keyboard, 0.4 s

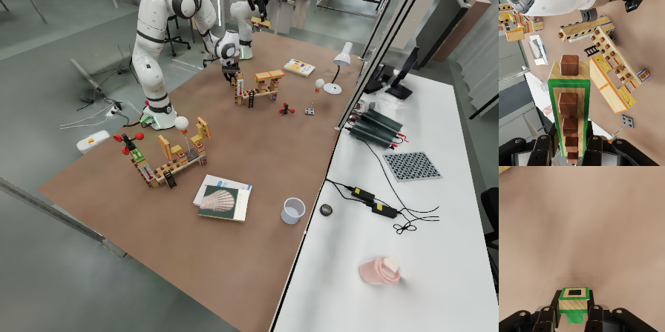R -73 827 1371, 0 100 1, -100 0 7, 31. L 113 439 1436, 11 60 -79, 37 72 59, 32. Camera 860, 5 80 60, 100 -6 0

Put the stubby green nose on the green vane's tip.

R> r7 x31 L> x32
